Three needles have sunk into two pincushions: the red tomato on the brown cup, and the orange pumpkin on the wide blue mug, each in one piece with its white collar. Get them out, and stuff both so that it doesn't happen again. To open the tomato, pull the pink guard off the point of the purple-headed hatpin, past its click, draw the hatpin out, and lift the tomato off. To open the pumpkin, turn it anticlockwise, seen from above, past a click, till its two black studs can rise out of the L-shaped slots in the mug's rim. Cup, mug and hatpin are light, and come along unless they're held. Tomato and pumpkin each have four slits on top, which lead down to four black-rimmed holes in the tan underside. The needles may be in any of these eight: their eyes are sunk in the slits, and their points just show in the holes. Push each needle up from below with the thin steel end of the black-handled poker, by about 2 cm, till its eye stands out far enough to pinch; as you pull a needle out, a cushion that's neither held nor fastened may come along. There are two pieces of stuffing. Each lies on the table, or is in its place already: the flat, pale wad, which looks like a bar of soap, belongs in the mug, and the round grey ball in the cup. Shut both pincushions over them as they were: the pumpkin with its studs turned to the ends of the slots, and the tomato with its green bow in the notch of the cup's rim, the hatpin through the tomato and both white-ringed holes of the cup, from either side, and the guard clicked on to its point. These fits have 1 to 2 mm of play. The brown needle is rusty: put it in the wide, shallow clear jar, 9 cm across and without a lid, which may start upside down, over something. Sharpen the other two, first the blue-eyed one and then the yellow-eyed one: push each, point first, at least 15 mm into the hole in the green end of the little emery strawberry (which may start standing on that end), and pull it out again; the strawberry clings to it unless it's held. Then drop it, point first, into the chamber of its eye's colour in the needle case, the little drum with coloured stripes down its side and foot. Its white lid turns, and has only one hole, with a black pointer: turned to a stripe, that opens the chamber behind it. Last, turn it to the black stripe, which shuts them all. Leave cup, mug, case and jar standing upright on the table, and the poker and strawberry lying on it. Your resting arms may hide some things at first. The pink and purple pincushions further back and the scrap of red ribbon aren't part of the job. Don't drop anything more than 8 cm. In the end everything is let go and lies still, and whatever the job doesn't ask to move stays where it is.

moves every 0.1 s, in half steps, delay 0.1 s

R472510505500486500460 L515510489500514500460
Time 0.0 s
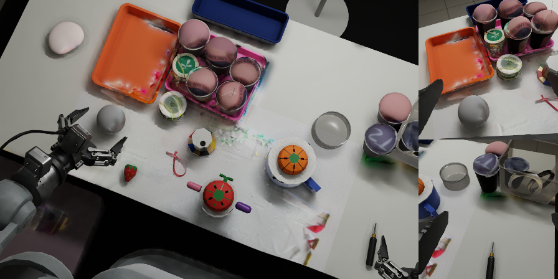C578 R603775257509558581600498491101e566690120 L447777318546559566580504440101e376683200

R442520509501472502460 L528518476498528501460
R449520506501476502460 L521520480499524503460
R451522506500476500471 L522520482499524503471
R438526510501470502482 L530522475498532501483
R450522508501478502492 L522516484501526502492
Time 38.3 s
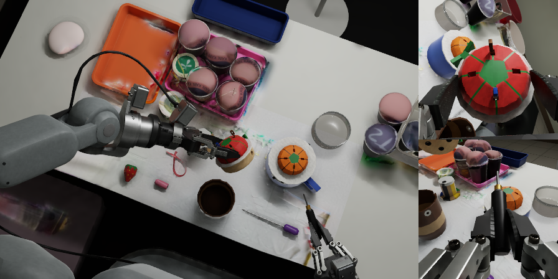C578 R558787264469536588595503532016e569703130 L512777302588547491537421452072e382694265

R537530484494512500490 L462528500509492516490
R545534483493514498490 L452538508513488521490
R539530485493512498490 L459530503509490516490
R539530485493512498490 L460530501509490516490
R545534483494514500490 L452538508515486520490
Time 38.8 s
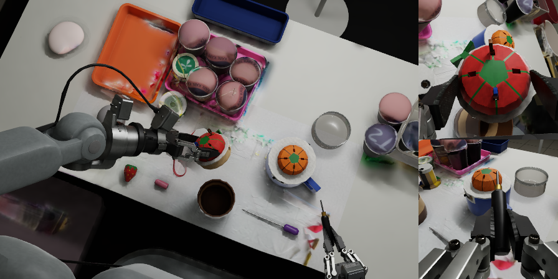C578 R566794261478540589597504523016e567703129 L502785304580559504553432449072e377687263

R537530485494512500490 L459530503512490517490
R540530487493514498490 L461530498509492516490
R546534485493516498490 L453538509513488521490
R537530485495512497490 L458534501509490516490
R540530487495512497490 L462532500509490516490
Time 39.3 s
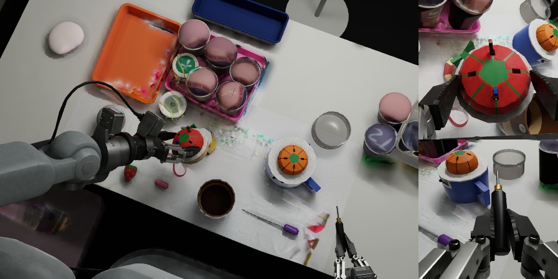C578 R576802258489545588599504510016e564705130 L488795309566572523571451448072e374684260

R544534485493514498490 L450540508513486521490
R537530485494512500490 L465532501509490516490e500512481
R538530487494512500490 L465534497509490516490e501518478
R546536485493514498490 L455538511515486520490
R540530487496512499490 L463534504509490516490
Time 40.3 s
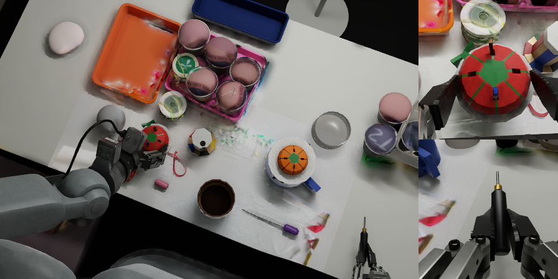C578 R594816253508554584599502489016e560710134 L466813315532580551591489459072e377693254

R534538487493514498490 L478532499506492511490
R530530488495512497490 L485526499505494509490
R522526489496508499490 L487520500504496507490
R520522491496506499490 L489516499502496506490
R515512493 L495510497
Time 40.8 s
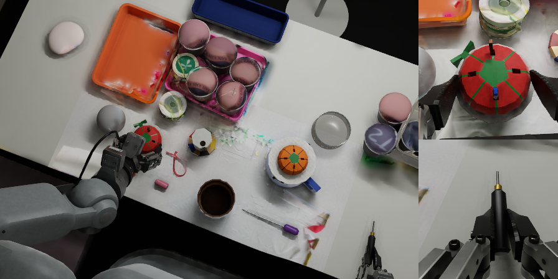C578 R600824251516557581598501480016e559713137 L461819316522579557593500464072e380699252

R507512496 L501510496
R507516496 L501514497
R505516496 L501516497
R501516496 L502514499
R501518496 L502514499
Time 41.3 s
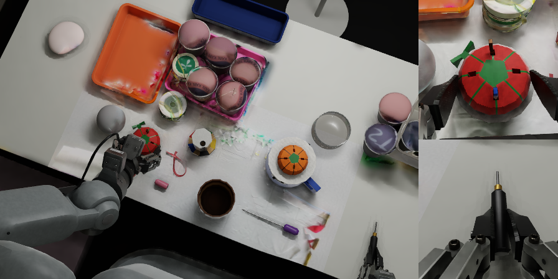C578 R601826251518557580598500478016e559715139 L460822316521579558594501465072e381701251

R501514496 L502510499e505510490
R501508496 L502506499e503506489
R501504496 L499504498
R501504497 L499504496
R501502497 L499504496
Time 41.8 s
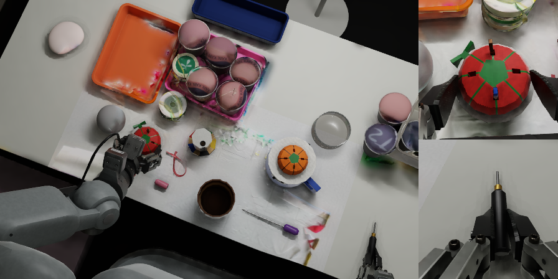C578 R601828250518557580598500478016e559716140 L461824316521579558594500465072e382702250

L499504496
L499504496
L499504496
L499504496
L499504496
L499504496
L499504496
L499504496
L499504496
R500500500500500500522 L500502500
R500500500500500500522 L501498502
R500500500500500500518 L501498502500502500522
R500500500500500500506 L501500502500502500522
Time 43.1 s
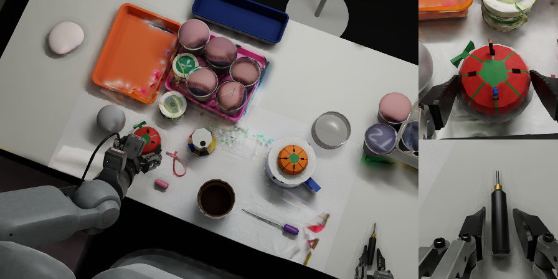C578 R601828250517558580598500478034e559716140 L461824316521579558594500465073e382702250

L501500502500500500520
L503498501500500500506
hold
L504498501
hold
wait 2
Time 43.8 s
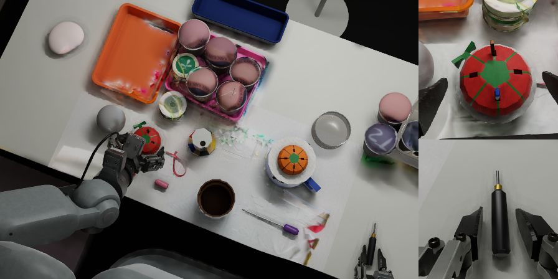C578 R601828250517558580598500479037e559716139 L461824317521579558593501465093e382702250

R494484489500496500500
R489468478500494500500
R481470481500482500500 L495480491498502501500
R470476493503468501500 L492458484499506503500
R469482502503464501505 L488458489497512503500
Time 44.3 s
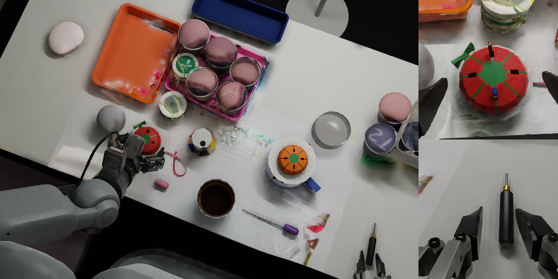C578 R598824247509557581599501489037e562712136 L460821316522579557593501463093e381700250

R465490503500464500505 L488470496495516504500
R461494509502464499500 L484474503496518506500
R461494511503464501500 L487474506495518504500
R461498511501464502500 L484478508495516504507
R464498512502462499500 L477482512497516505507
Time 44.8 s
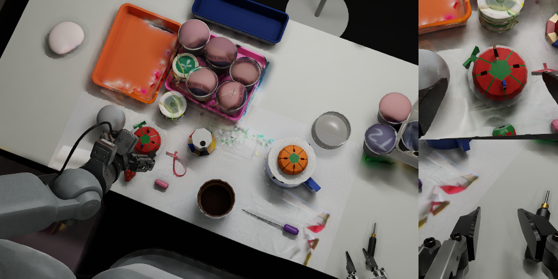C578 R588821249481556580597501522041e574710138 L457814314526583549587502450094e375689255

R464498512502462499500 L477484512497518505505
R464500512500464500500 L474486511496518506500
R465500514503464501500 L475488513495516504500
R463498515503464501500 L473490515495516504500
R465502514500464500500 L470492516496518506500
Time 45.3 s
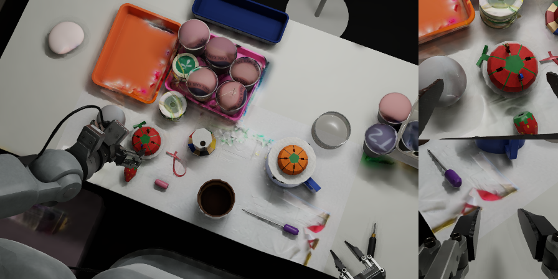C578 R577820251454555570584501554041e584712147 L452811316530586541578502437100e372680258

R463500516502464499500 L470492518496518508500
R466500518503464501500 L460494524494524508500
R465502516503464501500 L451496529492530509500
R483502512502480499500 L456498527496516508500
R485504511500484500500 L466500524497514505500
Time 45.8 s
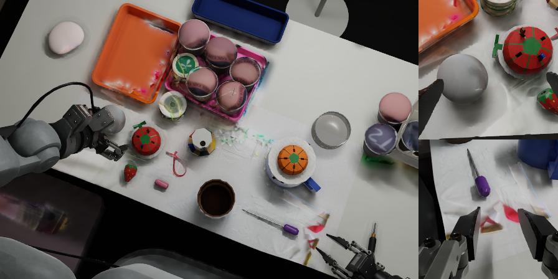C578 R568820254434554553563501577041e590716159 L444809320533590529563502423100e370673262

R476506504500478500500 L471504514494520506500
R479502513503478501500 L460504526496518508500
R486502509502488499500e494516525 L475502519497512505500
R490504508500490500500e492514521 L482506515497510505500
R487502506501488502500 L487510511497510503500
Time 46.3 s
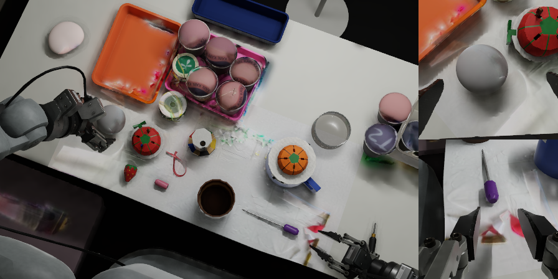C578 R564821255427554542550501586041e592719167 L438810324532592521551502414100e371672264

R491502511502490499500 L487510511497510503500
R489504506500490500500 L487510511497508503500
R487504504501490502500 L489508512497508503500
R490504508503490501500 L489508510497510503500
R491504503500490500500 L488508508499508503500
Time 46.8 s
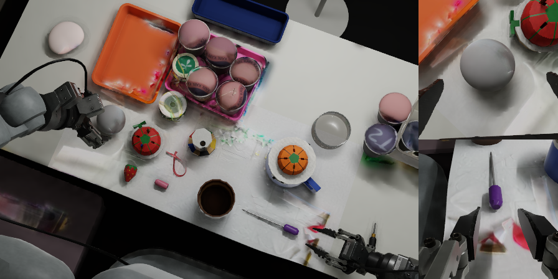C578 R561821256423553535542500591041e591721172 L435812326531594515543500410100e372675265

R494502502 L492504507
R497500503 L496502501
hold
hold
hold
hold
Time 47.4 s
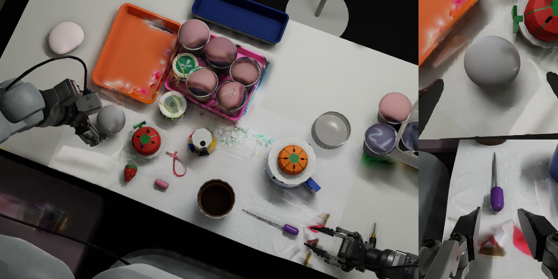C578 R560822257422553533539500592041e591721175 L434813327531594514541500409100e373676266

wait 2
R484510508 L506518500
R470518512 L511534503
R470516512 L511532503
R480514509 L506524504
R484512508 L504520505
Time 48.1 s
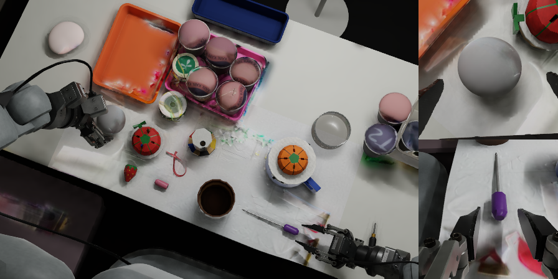C578 R555825259422553532539500592041e589723176 L436819327531594514541500409100e375681266

R484510508 L506520504
R487508506 L504516505
R489508506 L503512503
R489508506 L503512503
R489506506 L503512503
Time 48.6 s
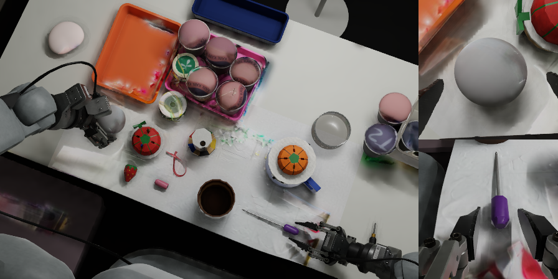C578 R552827260422553532539501592041e587725178 L437823327531594514541500409100e377684267

R489506506 L505512503
R492504503 L503508501
R498502501500500500460 L501502502500500500460
R503500501500500500460 L499500503500500500460
R501500502500500500471 L499500503500500500460
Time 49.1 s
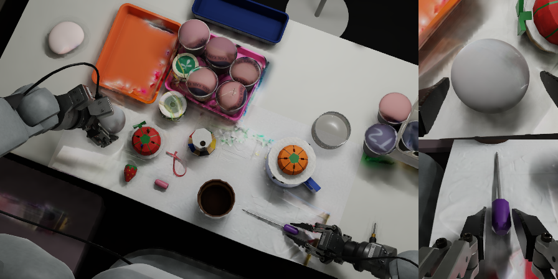C578 R550828261422553532539501592023e586725179 L438825328531594514541500409080e378686267

R500500500500500500484 L501500502500500500460
R500500500500500500484 L501500502500500500460
R500500500500500500484 L500500500500500500460
L500500500500500500460
L500498500500500500460
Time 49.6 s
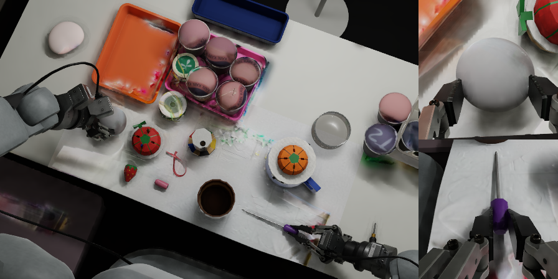C578 R550828261422553532539501592018e586725179 L438825328531594514541500409057e378686267

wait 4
L503472497
L507444496500498500490
L530420484502496499490
L553412468500494500490
L567430455
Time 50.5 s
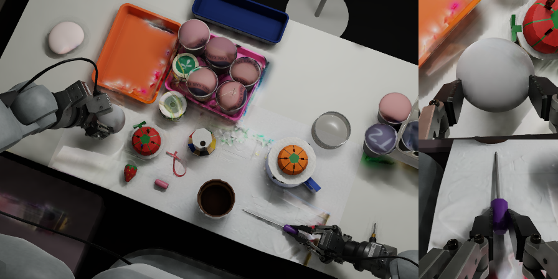C578 R550828261422553532539501592018e586725179 L440813326529594515544500410057e374679266

L566450457501500497490
L559462457500498500490
L537476473
L542478473499498498490
L546480466
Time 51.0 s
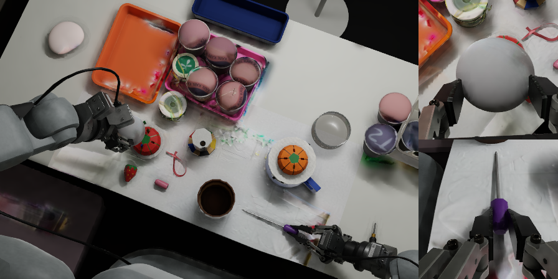C578 R550828261422553532539501592018e586725179 L453803317529595515546500411057e372674265

L563476456499498498490
L543484471
L543486471
L547486465501496502490
L566482453
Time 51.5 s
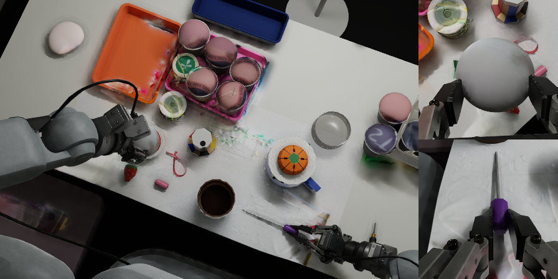C578 R550828261422553532539501592018e586725179 L462799310528595516548500412057e372676265

L546488468
L543490471499498498490e511512513
L550492467500494500490e516522518
L566488453
L544492468
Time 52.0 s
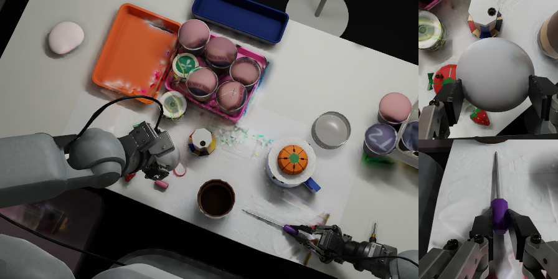C578 R550828261422553532539501592018e586725179 L476797300527595516551500414057e376683266

L542494469499498498490
L549496463e527528525
L568494450497498499490e536534532
L543494471
L543498471500500500490
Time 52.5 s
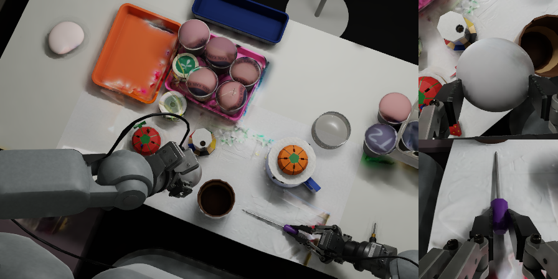C578 R550828261422553532539501592018e586725179 L488795291527595516553500415057e382691270

L547502465501496502490
L566500451e548548518
L542500469e533522523
L540512474500498500490
L543524471
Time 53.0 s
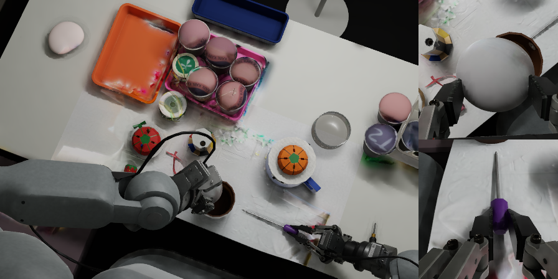C578 R550828261422553532539501592018e586725179 L499796283526595517555500416056e391699273

L546526461e547536516
L520534479e532510525
L504538499
L497538503
L499522503e515492525
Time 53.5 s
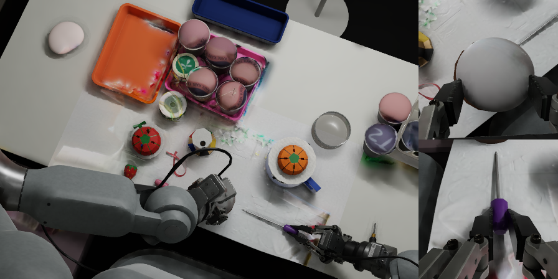C578 R550828261422553532539501592018e586725179 L505803278526595517556500417056e398705276

L500516500e515488533
L499516504
L499518503
L501516502
L503516501e516492524
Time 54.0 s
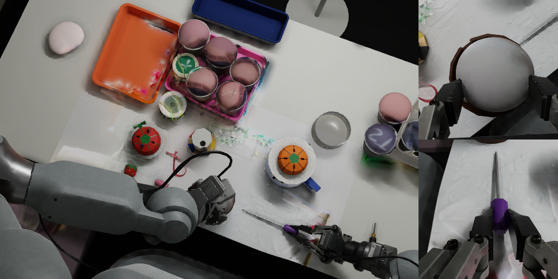C578 R550828261422553532539501592018e586725179 L505807278525595517556500417056e401704280

L502516499e518490528
L499514503
L499510503
L501504502
Le506494511
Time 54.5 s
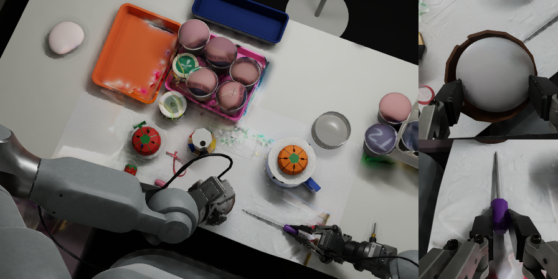C578 R550828261422553532539501592018e586725179 L505811278525595517556500417056e403703283

Le506494511
hold
hold
hold
L499500504500498500514
